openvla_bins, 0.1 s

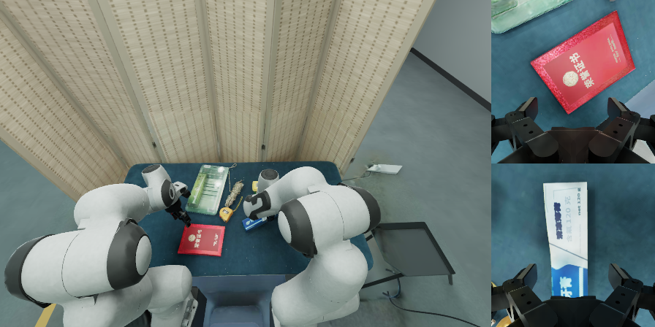R 94 258 1092, 0 66 75, 47 67 -58, 85. L -300 274 988, 18 78 60, 80 24 -55, 85. Camera 1077, 0 -65 -76

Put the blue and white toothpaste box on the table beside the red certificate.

129 128 128 128 128 128 255 127 135 134 124 120 118 255
